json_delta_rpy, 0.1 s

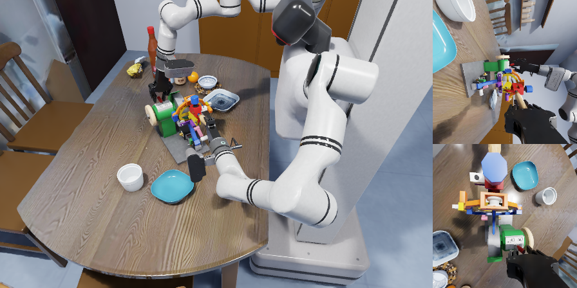R 503 -86 201, 27 0 -96, 74 64 21, 31. L 293 57 221, 39 -90 -17, 8 -15 99, 21. Camera 158 725 807, 11 -70 -71, -99 -15 -1

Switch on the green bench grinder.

{"right": {"grip": 0.46}, "left": {"position": {"x": 1.9, "y": -2.5, "z": 1.7}, "rotation": {"roll": 0.7, "pitch": 0.8, "yaw": 0.1}, "grip": 0.00}}
